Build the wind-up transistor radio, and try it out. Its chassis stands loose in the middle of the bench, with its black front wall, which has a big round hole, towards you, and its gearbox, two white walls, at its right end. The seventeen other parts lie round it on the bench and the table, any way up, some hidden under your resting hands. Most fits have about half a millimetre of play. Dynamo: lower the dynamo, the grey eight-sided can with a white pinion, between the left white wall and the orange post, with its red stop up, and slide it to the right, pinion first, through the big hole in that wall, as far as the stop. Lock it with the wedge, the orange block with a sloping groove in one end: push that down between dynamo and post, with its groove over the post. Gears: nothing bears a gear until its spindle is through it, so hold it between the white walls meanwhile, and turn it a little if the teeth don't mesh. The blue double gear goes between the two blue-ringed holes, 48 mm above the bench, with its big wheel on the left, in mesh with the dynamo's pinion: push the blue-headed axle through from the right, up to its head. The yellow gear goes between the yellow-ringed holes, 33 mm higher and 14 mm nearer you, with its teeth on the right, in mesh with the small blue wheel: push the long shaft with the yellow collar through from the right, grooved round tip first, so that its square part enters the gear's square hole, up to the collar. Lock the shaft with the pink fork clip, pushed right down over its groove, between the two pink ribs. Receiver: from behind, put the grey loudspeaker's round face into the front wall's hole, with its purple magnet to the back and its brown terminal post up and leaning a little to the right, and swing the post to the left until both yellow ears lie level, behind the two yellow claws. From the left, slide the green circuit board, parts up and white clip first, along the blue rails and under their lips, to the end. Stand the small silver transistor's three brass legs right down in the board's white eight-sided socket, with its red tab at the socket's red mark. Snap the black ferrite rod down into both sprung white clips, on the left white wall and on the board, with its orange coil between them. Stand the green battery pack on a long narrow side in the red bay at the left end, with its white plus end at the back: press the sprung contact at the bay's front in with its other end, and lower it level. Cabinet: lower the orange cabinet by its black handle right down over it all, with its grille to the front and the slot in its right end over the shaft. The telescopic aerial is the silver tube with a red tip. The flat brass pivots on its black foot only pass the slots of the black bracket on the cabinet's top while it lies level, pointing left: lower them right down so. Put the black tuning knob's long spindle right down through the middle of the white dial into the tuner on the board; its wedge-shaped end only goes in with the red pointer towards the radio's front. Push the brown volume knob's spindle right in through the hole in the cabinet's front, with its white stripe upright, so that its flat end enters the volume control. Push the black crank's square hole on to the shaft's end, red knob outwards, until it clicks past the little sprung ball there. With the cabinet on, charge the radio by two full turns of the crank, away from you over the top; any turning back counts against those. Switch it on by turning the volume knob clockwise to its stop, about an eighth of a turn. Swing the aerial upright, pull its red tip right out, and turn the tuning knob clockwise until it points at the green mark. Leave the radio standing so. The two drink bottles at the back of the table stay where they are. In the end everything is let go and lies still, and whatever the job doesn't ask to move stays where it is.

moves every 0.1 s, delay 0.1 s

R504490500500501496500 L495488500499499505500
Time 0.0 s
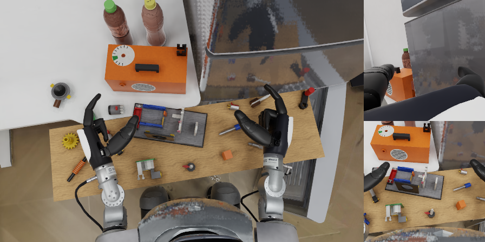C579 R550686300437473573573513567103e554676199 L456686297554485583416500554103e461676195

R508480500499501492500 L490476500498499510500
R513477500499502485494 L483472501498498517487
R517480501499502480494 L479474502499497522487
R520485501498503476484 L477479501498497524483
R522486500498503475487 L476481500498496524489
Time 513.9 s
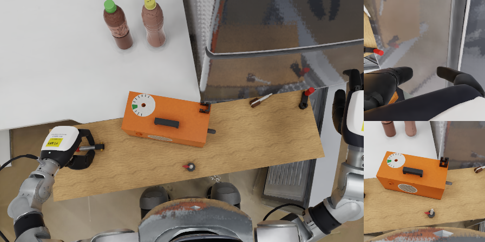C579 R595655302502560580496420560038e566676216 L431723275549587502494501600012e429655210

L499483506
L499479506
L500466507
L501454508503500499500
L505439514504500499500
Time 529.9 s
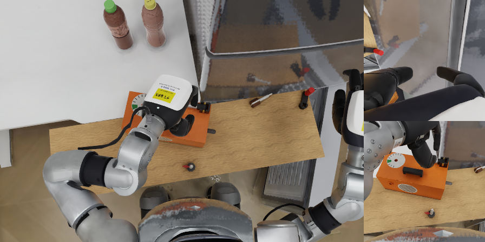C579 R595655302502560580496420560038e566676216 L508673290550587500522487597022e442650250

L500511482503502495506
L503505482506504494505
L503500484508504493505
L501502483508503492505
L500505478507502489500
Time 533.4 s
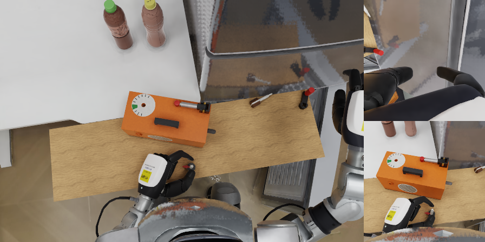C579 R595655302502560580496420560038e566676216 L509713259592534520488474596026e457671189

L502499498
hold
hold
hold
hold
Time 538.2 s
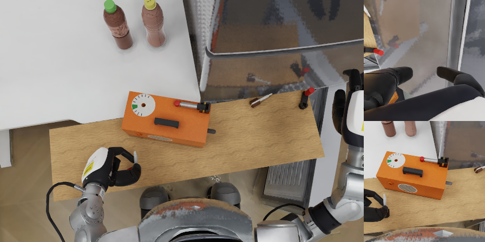C579 R595655302502560580496420560038e566676216 L465708262573566517447539575008e444659187

L448503503481485509498
L447503504481484509498
L445504504482483509498
L445504504482483509498e479484539
L447503504482483509498
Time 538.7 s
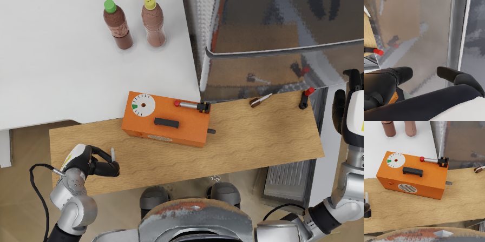C579 R595655302502560580496420560038e566676216 L448710262565576506433553553008e432656205

L446501506482483510498
L444501507483483511498
L448502505483484509498
L452503503484485508498
L453503503485486508498
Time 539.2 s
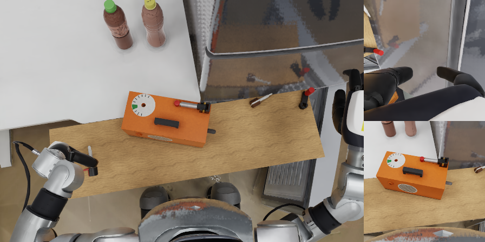C579 R595655302502560580496420560038e566676216 L431712263557582494422557525008e427648221

L455503502486487508498
L455503502487488509498
L464501501492491508498
L465500502494492508498
L468499504495492507498
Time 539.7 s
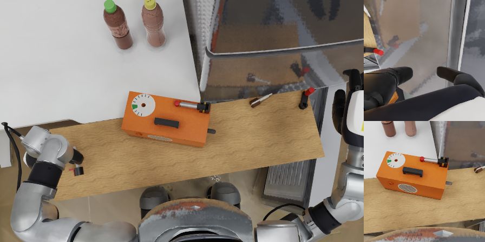C579 R595655302502560580496420560038e566676216 L420716262555582483418557506008e428646232

L468498507495492507498
L473496504498494507498
L477498503500495507498
L481499505501496506498
L481500506501496506498
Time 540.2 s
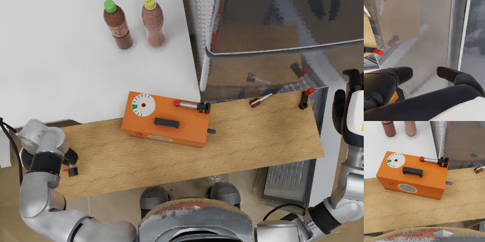C579 R595655302502560580496420560038e566676216 L416719262554582479416555498008e431648238

L481499506502496506498
L482499506502496505498
L483499507502497505498
L483497507502496505498
L484494506502497505498
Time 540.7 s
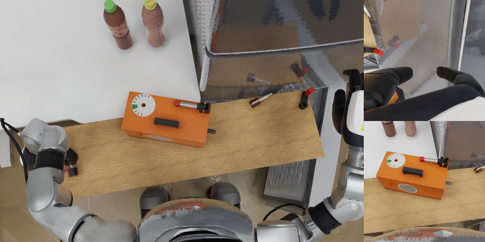C579 R595655302502560580496420560038e566676216 L415722262554582479416554496008e432650240

L484492506503497505498
L485491506503497505498
L486491506503497505498
L486491505503497505498
L489493504502498504498
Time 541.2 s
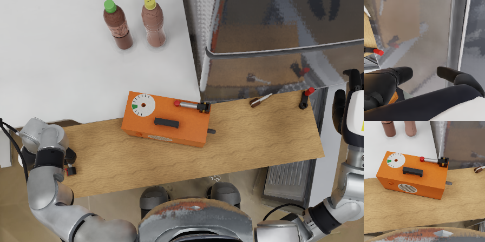C579 R595655302502560580496420560038e566676216 L412721263552583480415552496008e433650240

L493495503502498503498
L496497502
hold
hold
hold
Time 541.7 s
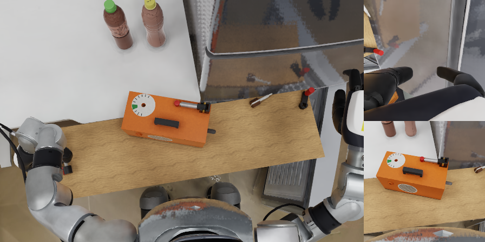C579 R595655302502560580496420560038e566676216 L411720264550585482414550495008e433650240

hold
L500503500
L500506500
L500508500
L501510499499500498498
L502509498
L502507498
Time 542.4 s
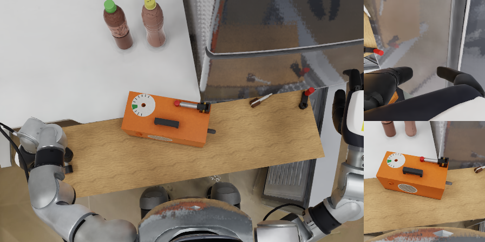C579 R595655302502560580496420560038e566676216 L410723264550585482414550495008e434651241

L502505500
L503506499
L504505499
L500500500500500500498
hold
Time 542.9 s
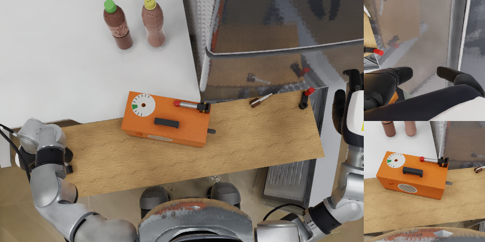C579 R595655302502560580496420560038e566676216 L410723264550585483414550495008e434652242

hold
hold
hold
L501502499
L501504500
L502505500
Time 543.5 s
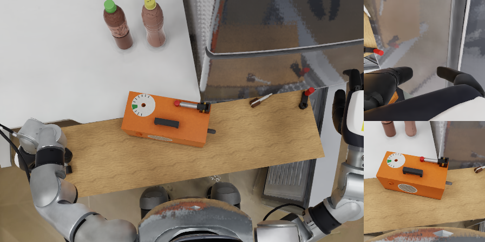C579 R595655302502560580496420560038e566676216 L409723264549585483413549495008e434652242

L503506500
L500500500500500500498
hold
hold
hold
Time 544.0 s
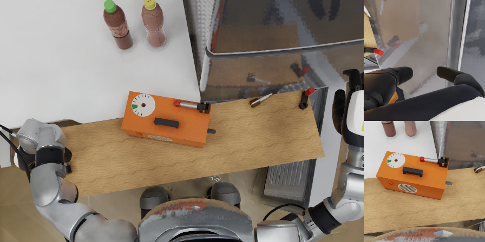C579 R595655302502560580496420560038e566676216 L409723264549585483413549494008e434652242

hold
L501498499500500500528
L501495499500500500528
L500496500500500500517
L499498500500500500506
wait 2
